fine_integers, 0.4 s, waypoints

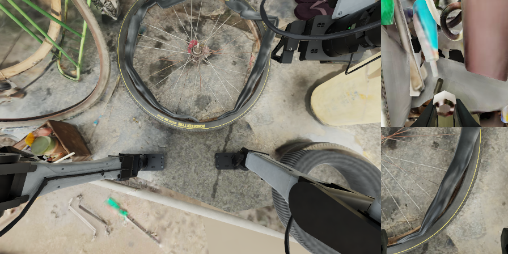R 274 -256 304, 45 -1 -89, -2 -100 0, 98. L 27 551 122, 1 -1 -100, 80 60 0, 17. Camera 55 1 561, 17 -1 -98, -1 -100 1
27436,-25640,30379,30561,-265,7217,9820,2675,55103,12193,14029,27956,-117,1667

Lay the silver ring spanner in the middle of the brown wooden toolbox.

27426,-25633,30380,30566,-264,7215,9820,2626,54191,14096,14054,27989,43,3167
